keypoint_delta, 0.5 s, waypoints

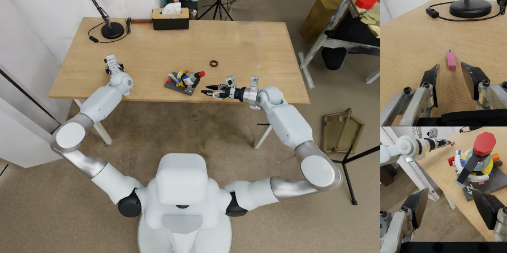R 80 766 618, -90 26 35, 44 41 80, 60. L -442 848 873, -43 38 82, 89 2 46, 29. Camera 877, 1 88 48, 100 -1 0

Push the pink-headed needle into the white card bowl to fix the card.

R501501500497497497501501504 L501512501505499503497501498
